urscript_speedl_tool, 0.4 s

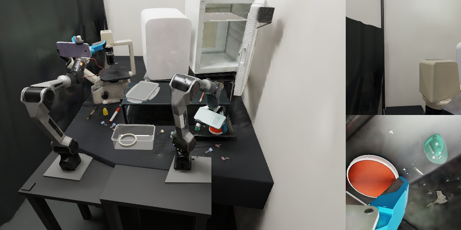R 256 763 949, 16 96 22, -79 -1 62, 77. L -459 365 1248, 8 -39 92, 100 2 -8, 135. Camera 786, 1 58 81, 100 -1 0

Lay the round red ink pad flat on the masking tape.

speedl(in_tool([-0.018, -0.001, -0.088, 0.02, 0.00, -0.02]), a=5) # right
rq_move(129) # right
speedl(in_tool([0.000, 0.000, 0.000, 0.00, 0.00, 0.00]), a=5) # left
rq_move(0) # left
